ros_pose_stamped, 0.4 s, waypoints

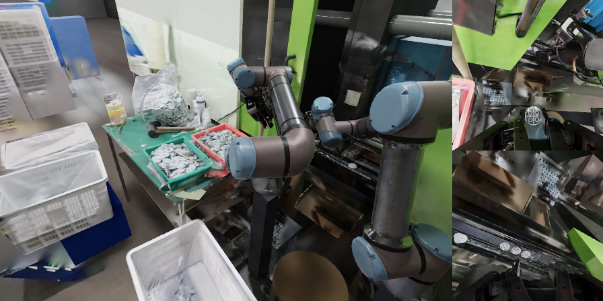R 286 275 164, 46 26 -85, -49 87 0, 50. L 55 387 288, 32 -40 -86, 3 -90 43, 29. Camera -730 -274 823, 52 65 -56, 78 -63 0
right_pose: {position: {x: 0.2864, y: 0.2745, z: 0.1644}, orientation: {x: -0.245, y: 0.930, z: 0.068, w: 0.265}}
right_gripper: {position: 0.0497}
left_pose: {position: {x: 0.0548, y: 0.3868, z: 0.2881}, orientation: {x: 0.963, y: 0.050, z: 0.157, w: 0.213}}
left_gripper: {position: 0.0289}

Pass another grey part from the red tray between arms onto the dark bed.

right_pose: {position: {x: 0.1643, y: 0.3316, z: 0.2291}, orientation: {x: -0.532, y: 0.781, z: 0.152, w: 0.288}}
right_gripper: {position: 0.0498}
left_pose: {position: {x: 0.0541, y: 0.3858, z: 0.2876}, orientation: {x: 0.963, y: 0.050, z: 0.158, w: 0.214}}
left_gripper: {position: 0.0180}
